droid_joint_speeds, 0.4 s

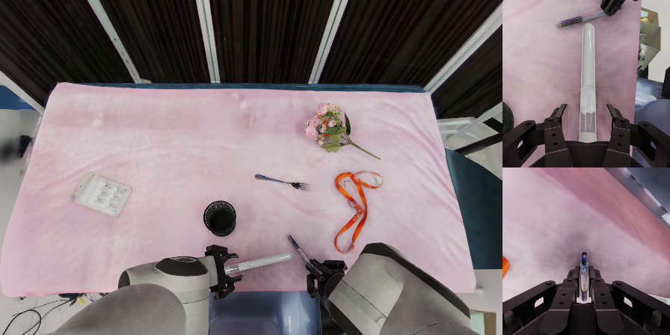R joints 27 12 -10 -158 138 152 -30, 350 -129 23, 39 41 -82, -72 69 0, 10. L joints -48 11 28 -163 -121 142 120, 310 91 29, 24 -57 -79, -92 -38 0, 46. Camera 303 38 867, 35 6 -93, 17 -99 -1

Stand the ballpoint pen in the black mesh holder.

[0.03, -0.31, 0.17, -0.01, -0.40, 0.45, 0.52, 1.00, 0.01, -0.46, 0.04, -0.13, 0.38, 0.32, -0.30, 0.46]
